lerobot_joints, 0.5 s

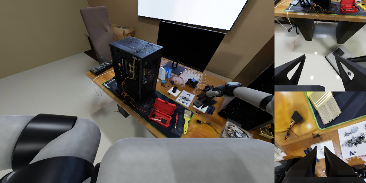R joints -29 59 -36 -76 -37 -27 -63, 476 -403 50, -1 -2 -100, 88 47 -2, 21. L joints 23 117 -55 -105 46 -64 -6, 200 397 87, 63 -48 -61, -61 -80 0, 89. Torso joints 658. Base. Camera 62 61 634, 70 0 -72, 0 -100 0
{"right_j1.pos": -29.1, "right_j2.pos": 59.0, "right_j3.pos": -36.2, "right_j4.pos": -75.6, "right_j5.pos": -36.5, "right_j6.pos": -26.6, "right_j7.pos": -62.7, "right_grip.pos": 23, "left_j1.pos": 22.5, "left_j2.pos": 116.9, "left_j3.pos": -54.6, "left_j4.pos": -104.8, "left_j5.pos": 46.5, "left_j6.pos": -64.1, "left_j7.pos": -6.0, "left_grip.pos": 99, "t1.pos": 658.2, "forward.pos": 0.0, "left.pos": 0.0, "turn_left.pos": 0.0}

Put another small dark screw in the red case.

{"right_j1.pos": -29.1, "right_j2.pos": 58.8, "right_j3.pos": -36.3, "right_j4.pos": -75.6, "right_j5.pos": -36.5, "right_j6.pos": -26.7, "right_j7.pos": -62.5, "right_grip.pos": 24, "left_j1.pos": 22.5, "left_j2.pos": 116.9, "left_j3.pos": -54.6, "left_j4.pos": -104.8, "left_j5.pos": 46.5, "left_j6.pos": -64.1, "left_j7.pos": -6.0, "left_grip.pos": 100, "t1.pos": 658.2, "forward.pos": 0.0, "left.pos": 0.0, "turn_left.pos": 0.0}
